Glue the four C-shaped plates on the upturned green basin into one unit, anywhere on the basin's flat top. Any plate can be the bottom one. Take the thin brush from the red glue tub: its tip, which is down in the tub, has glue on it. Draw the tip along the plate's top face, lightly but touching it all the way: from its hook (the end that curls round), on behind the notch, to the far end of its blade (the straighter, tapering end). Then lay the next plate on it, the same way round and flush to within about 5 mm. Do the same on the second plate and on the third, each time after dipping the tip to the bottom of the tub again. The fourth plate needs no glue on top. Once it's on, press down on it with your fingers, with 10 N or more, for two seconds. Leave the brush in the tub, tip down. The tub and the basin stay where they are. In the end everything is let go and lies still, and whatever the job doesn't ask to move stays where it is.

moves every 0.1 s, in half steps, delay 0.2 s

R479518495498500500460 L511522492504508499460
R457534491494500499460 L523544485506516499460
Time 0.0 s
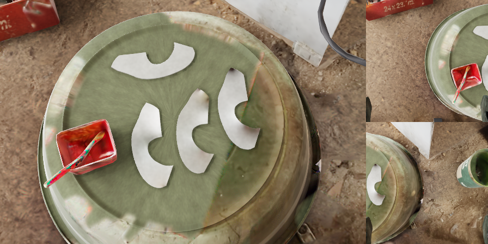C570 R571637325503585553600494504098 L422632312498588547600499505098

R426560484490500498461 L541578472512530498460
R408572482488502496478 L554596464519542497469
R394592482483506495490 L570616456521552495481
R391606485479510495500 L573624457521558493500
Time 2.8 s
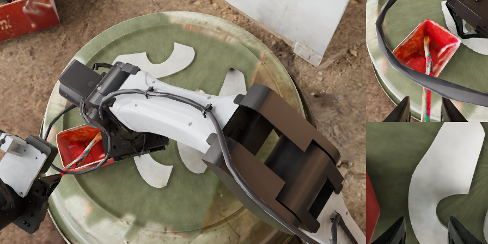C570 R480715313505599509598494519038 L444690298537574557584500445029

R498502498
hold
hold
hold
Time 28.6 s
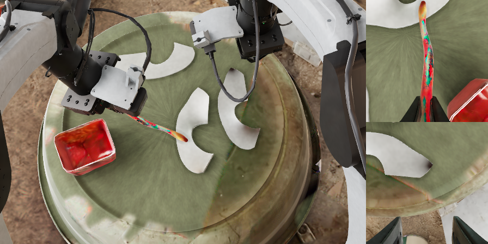C570 R530698355494600506480493598045 L470698332539591485463501407010

L505500517496470501500
L509500518496470501500
L507502519496468501500
L509502518495468503500
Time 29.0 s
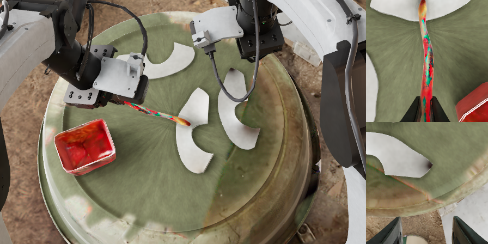C570 R530698355494600506480493598045 L471698336541591491475502403010

L510502516495468503500
L510502516495468503500
L506502515495468503500
L504502515495468505500
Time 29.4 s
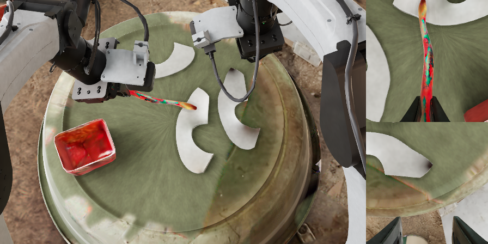C570 R530698355494600506480493598045 L473698339542591497488502401010

L500504512495470505500
L496502512495472505500
L490498513496476497500
L484494514497480491500
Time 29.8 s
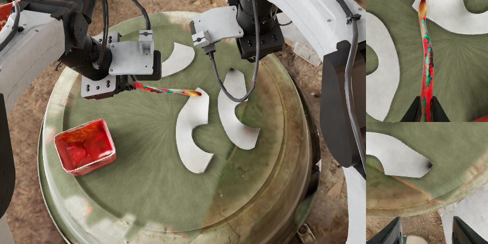C570 R530698355494600506480493598045 L475698342542591501500501400010

L486460502499476496500
L490428488498472500500
R471496504502500500500 L475406454495456505500
R443494505504500501500 L458390429495444509500
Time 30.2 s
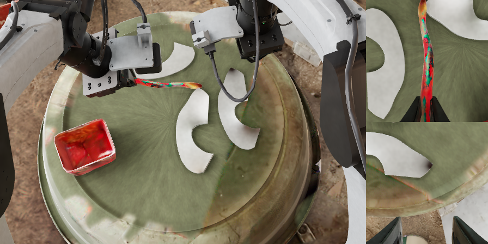C570 R530698355494600506480493598045 L474696342543590502509498400010

R399502509 L429414396492430513500
R366506506506502501500 L405452380490420515500
R348514501504504501500 L393482368485416516500
R346520500504506503500 L385492365485412516500
